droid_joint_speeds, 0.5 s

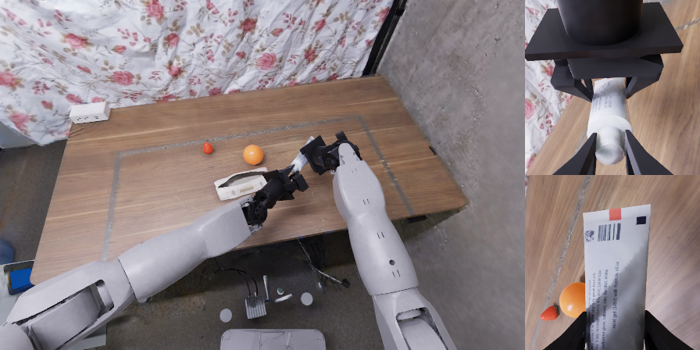R joints -12 -4 12 86 -87 -25 -53, 670 -95 151, 60 25 -76, -57 -54 -62, 43. L joints 27 33 -68 -88 2 5 -15, 600 -42 165, 78 -60 -20, -56 -51 -65, 22. Torso joints -57. Base. Head 0 59. Camera 160 58 847, 53 0 -85, 0 -100 1

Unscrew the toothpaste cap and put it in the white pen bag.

[-0.01, 0.00, 0.00, -0.01, 0.00, -0.01, -0.01, 0.59, -0.48, -0.26, 0.68, -0.01, 1.56, -0.19, 0.38, 1.00, 0.000, 0.000, 0.000, 0.000, 0.00, 0.00]
